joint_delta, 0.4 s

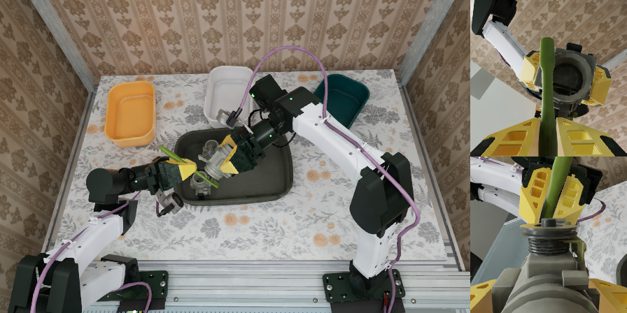R joints 31 106 99 -65 -73 -34, 222 42 287, -47 83 -28, 77 24 -59, 59. L joints -12 61 20 67 71 108, 205 114 291, 13 -98 14, 68 -2 -73, 12. Camera -154 -19 956, 50 4 -86, 1 -100 -5

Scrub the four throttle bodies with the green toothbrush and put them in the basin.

R500500500500500500459 L567446499491492503488
